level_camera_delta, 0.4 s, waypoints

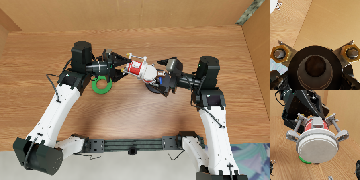R 78 570 257, -91 22 35, 35 -6 94, 93. L -36 584 295, 93 29 21, 18 -89 43, 57. Camera 907, -1 95 32, 100 1 0

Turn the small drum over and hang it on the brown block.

R500500500500500500501 L499498498501500500459
